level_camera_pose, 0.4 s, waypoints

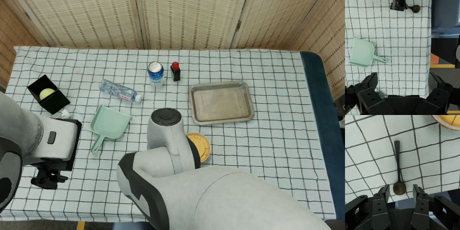R -48 785 95, -9 94 -32, 95 -1 -30, 41. L -258 543 119, 1 100 2, -6 2 -100, 85. Camera 858, -1 92 39, 100 1 0
R488696274491594468595499470041 L436636280501600502494502400085

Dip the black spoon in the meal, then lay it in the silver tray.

R485701274491594467596500474041
